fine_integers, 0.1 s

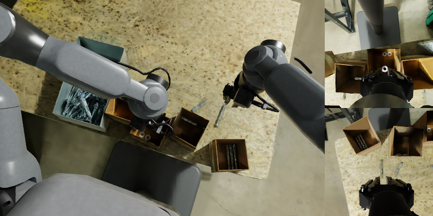R 450 -205 148, -1 0 -100, 9 100 0, 21. L 314 28 118, -1 1 -100, 12 99 0, 20. Camera 138 -72 1000, 25 9 -96, 33 -95 0
44966,-20539,14810,-1453,-31309,-24,2118,31381,2787,11794,-1843,-31301,-82,2019

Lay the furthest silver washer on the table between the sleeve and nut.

44970,-20536,14822,-1445,-31308,-23,2136,34185,1618,16281,-1859,-31419,-4,0
